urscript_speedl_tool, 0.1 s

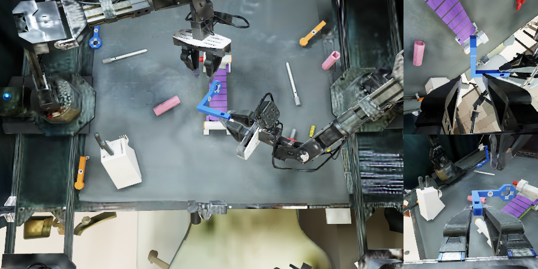R 51 845 202, -83 29 48, 55 25 80, 13. L -4 837 309, 12 79 -60, 81 -43 -41, 34. Camera 1039, -1 98 18, 100 1 0

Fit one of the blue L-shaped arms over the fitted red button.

speedl(in_tool([-0.001, -0.005, 0.015, 0.04, 0.06, -0.05]), a=5) # right
rq_move(255) # right
speedl(in_tool([-0.002, 0.001, 0.018, 0.00, 0.00, 0.00]), a=5) # left
rq_move(116) # left
